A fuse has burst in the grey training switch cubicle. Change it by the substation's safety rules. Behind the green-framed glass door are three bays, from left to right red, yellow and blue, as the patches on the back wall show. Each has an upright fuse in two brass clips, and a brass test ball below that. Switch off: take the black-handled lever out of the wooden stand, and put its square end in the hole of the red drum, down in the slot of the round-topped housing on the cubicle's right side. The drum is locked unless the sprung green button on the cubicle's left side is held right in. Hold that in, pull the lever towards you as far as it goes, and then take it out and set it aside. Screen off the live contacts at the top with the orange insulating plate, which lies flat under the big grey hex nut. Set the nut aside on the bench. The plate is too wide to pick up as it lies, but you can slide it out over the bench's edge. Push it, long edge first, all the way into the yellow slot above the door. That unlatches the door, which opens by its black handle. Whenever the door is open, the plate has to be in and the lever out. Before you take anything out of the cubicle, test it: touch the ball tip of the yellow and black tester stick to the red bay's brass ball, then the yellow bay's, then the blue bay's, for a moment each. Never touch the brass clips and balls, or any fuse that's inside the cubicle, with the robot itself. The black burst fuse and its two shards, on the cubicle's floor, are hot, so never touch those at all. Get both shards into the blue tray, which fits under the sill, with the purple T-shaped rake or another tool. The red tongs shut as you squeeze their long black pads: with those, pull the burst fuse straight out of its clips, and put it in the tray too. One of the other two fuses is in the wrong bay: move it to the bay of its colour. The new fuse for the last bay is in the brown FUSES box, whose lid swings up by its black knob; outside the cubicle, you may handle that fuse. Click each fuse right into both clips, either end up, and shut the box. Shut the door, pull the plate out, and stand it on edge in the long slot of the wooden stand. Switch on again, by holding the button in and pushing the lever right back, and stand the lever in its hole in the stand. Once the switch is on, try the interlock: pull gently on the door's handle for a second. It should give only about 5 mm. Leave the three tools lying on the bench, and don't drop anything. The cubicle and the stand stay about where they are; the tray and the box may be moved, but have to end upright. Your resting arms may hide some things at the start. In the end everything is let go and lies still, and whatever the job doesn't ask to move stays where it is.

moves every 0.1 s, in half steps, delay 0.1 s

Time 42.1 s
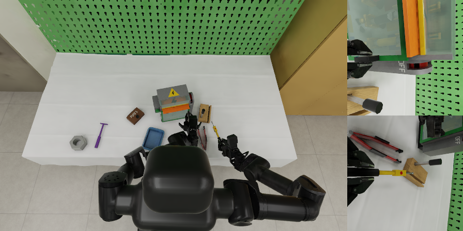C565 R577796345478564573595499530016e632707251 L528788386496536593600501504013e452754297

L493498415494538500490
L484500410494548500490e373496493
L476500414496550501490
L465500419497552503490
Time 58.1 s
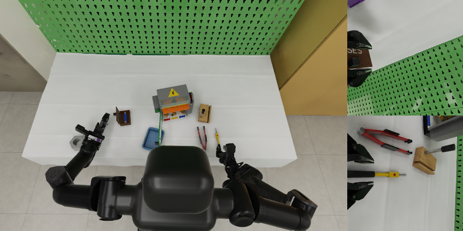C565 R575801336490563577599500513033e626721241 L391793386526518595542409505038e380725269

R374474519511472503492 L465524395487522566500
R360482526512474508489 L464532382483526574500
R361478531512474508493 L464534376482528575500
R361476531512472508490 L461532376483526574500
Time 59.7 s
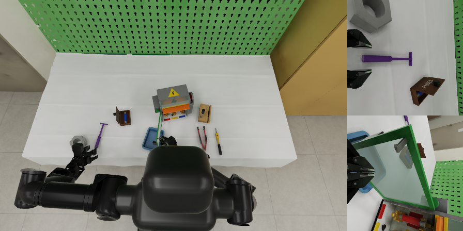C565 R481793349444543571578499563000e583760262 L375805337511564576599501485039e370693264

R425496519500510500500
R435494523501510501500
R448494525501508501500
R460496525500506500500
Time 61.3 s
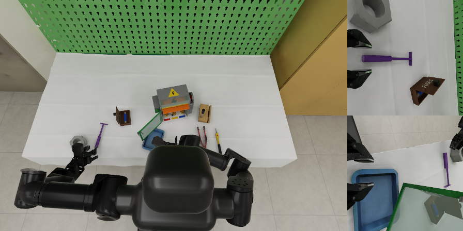C565 R473804333437575521531499595037e582750290 L375805337511564576599501485039e370693264

R507500502
hold
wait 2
R491514505
R480530507
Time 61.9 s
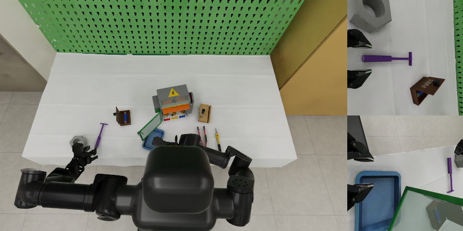C565 R474804333439577519527499596039e582748292 L375805337511564576599501485039e370693264

R473538506497500500494
R471536504497500500494
R473536506500500500492
R473536506500500500495
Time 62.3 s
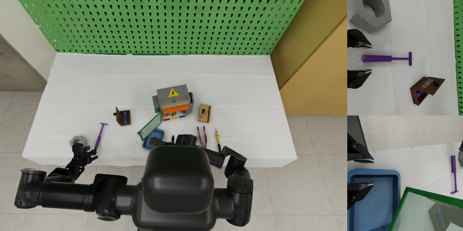C565 R469811335439577518527499596034e577749293 L375805337511564576599501485039e370693264

R484524501
R493508498
R496500498499500501469 L502514514
R497500497499500501469 L504528529
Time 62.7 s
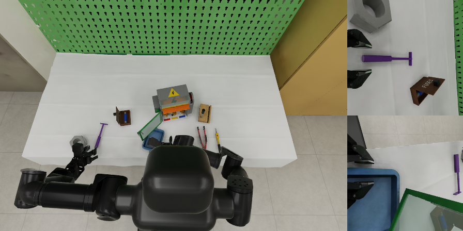C565 R467815336439577518527499596025e574750293 L375805337511564576599501485039e370694264

R511496509500512500481 L506532543
R522490518500522500489 L505532547
R539496529497534500489 L505530547501500499494
R550504538497544500490 L503528545501500499494
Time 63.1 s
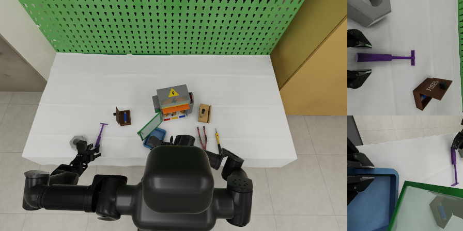C565 R469813339441576526538498593010e574752290 L376813343512565575599500484039e371702262

R556510538497548500490 L501512531
R557510537497550500491 L499500517
R555510534494550500491 L495496507501500501473
R552510534496548501491 L497498505501500501473
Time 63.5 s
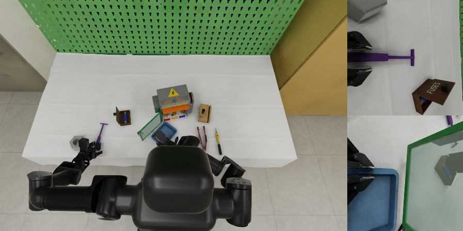C565 R481812350455576547570498571010e573757280 L377816347513564576599500484025e372706262

R553510535496548501491 L498468504501500501483
R555510537496550501491 L500438503500500500490
R555510537496550501491e476512476 L531430475500508500490
R553512535496548501491e478508485 L564442445499514501490
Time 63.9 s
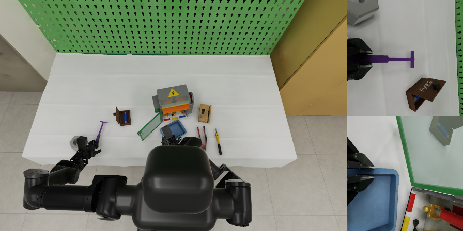C565 R490812358471576558589498546010e568761273 L378807347513563576599500483018e371700263

R543512539497538500491 L589474420497518500490
R530510540497530500491 L600490413497520500490
R513510542497516500491 L603500408496520498490
R499508544497506500490e496484547 L602496413499520499490
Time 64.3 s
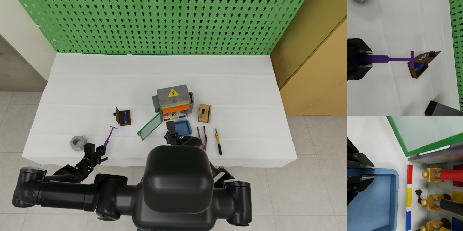C565 R497813366485576563597499523010e563761273 L396801333523563574595501470018e370690265

R496506541e506482551 L602496413499520499490
R497506535 L602496413497520500490
R499508517500500500520 L604496418497518500490
R500504506500500500520 L606496421497516497490
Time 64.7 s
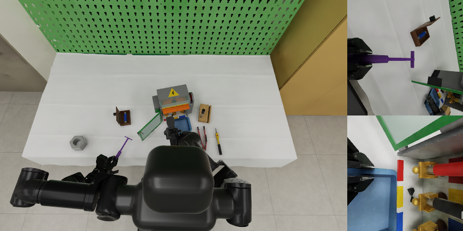C565 R497814373487577563598499522013e563759281 L420800314534564569589502454018e370691264

R504480486500500500516e525494507 L619498447497506497490
R506454473500500500505e537496502 L626500473
R540446470503500500506 L637492512502488496490
R566452462504502502505 L632492540502478496490
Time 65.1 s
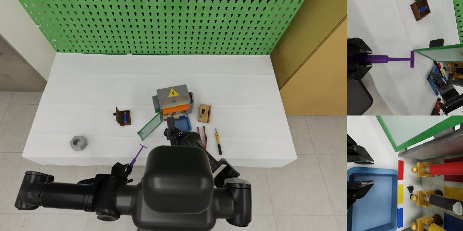C565 R499806369486576563598500522031e570758279 L443801307533566568589502454018e372702261

R601478463503506500511 L636490553503476495490
R611492465503508500509 L634488557505476493490
R622498468504508499513 L636488558505474493490
R618498467504506502509 L636490558503474495490
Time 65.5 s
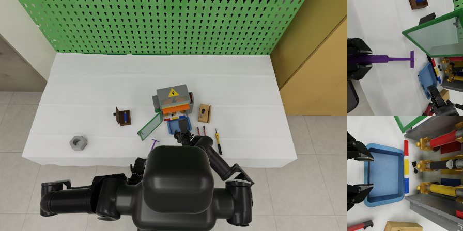C565 R518803363489575566598499518042e584757271 L465801314522565572595502469018e379725256

R619498468503508500513 L634492557503476495490e631652490
R621498467503508500510 L633492558503476495490e649634495
R615496467503506500513 L616494563502474496490
R615498467503506500509 L604494571502476496490
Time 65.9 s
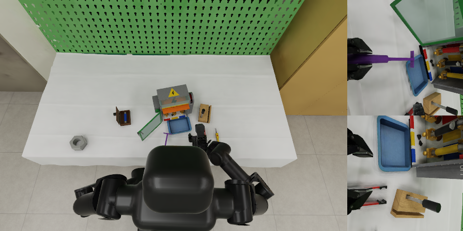C565 R541801358491572569599499514057e602750259 L490801325509565576599502486018e404753255

R591498472503506500509 L582496580503478497490
R572502476501506499505 L568496582501480499490e621538524
R533502486 L551496575500482500490e604526520
R513504494 L543496566500482497490
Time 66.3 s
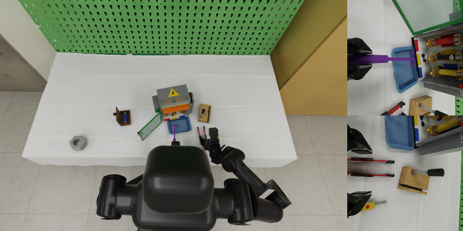C565 R558801353494571570600499510067e612742250 L506801339499564577600501501018e428764260

L522498539501490499490
L506496516
L498498504
L498498504
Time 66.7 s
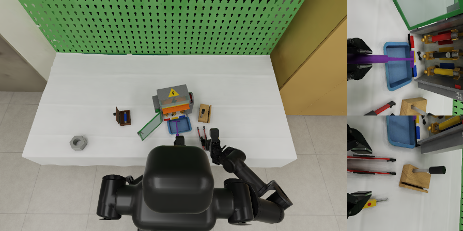C565 R558801353494571570600499510067e613741249 L510801345495564577600500506018e437766263

L498498504
L498500504
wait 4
R481522509 L498498518500498500490
R464542516 L497498535500496500490
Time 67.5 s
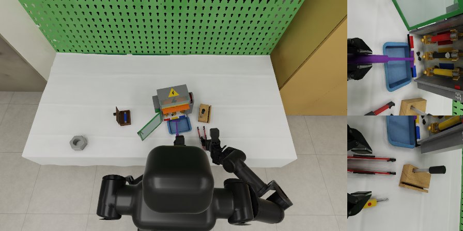C565 R558802353494571570600499509067e612742250 L510801346494564577600500507018e438766263

R465556518 L495498545
R480556520 L492500545
R492548524 L490500546
R493536528 L490500546
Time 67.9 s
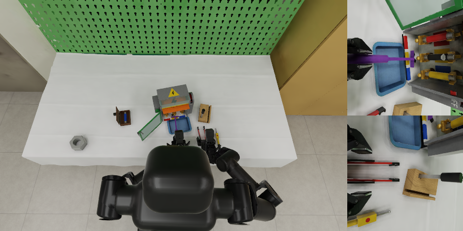C565 R553812357494571570600499510067e606748252 L509801354493564577600500509018e439765268

R496516520 L492500545
R497502508 L491500543
R497498503500498500460 L491504538
R497500503500498500460 L494508532e493492531
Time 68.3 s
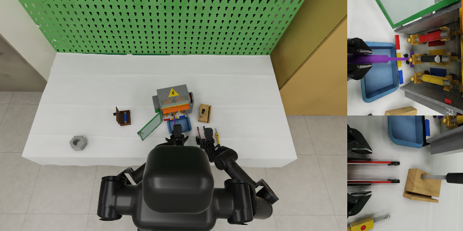C565 R553816359494571570600499510062e604749254 L507801363493564577600500509018e440764273

R499476501500500500463 L498516515e492494524
R500454500499500499481 L498520507
R500440503501498499490 L505516482
R501442504503498500490 L507506466
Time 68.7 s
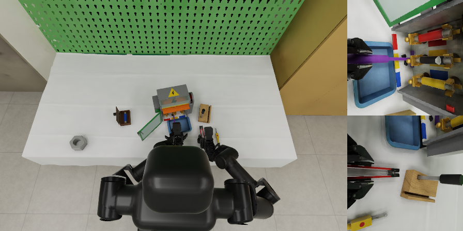C565 R552809359494572570599499510030e605748255 L506804366493563577600500509018e439764275

R501464504503500500490 L512504457
R501486504 L512504457
L509504457e489502485
L509504457e489502485
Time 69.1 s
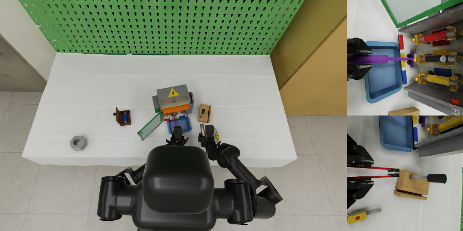C565 R553805359494571570599499510030e607747255 L508804359493563577600500509018e438764272

L511504458
L512504457
L511502455
L511502455
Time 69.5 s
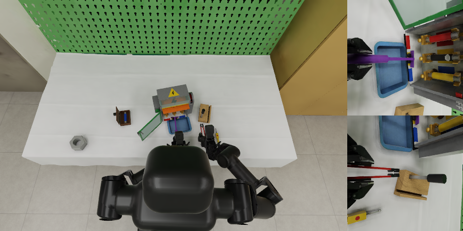C565 R553805359493571570599499510030e607747255 L509804352493563577600500509018e437765269

L511488458
L509476459
L507482475
L505498488
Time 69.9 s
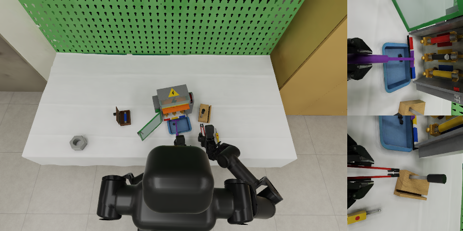C565 R553805359493571570599499510030e607747255 L510800346493563577600500509018e437765266

L502504493
L502504493
L502504493
L503504495
L502502496
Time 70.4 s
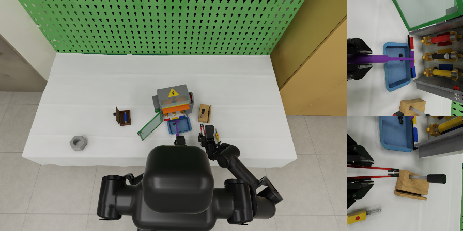C565 R553805359493571570599499510030e607747255 L511800345493564577600500509018e436765265

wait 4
L483498472500506500490
L465498446500512500490
L435502421500522500490
L413502409500526500490e366460432
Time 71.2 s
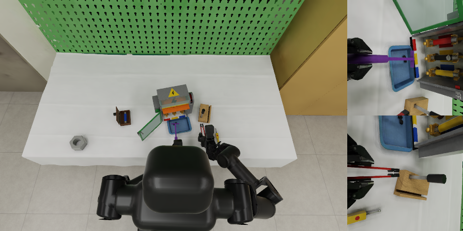C565 R553805360493571570599499510030e607747255 L506800338499563577600500502018e427763262

L387504419499526501490e348434435
L372506432497526503490
R472500496 L363504446500526503490
R444500491 L364504447498526504490
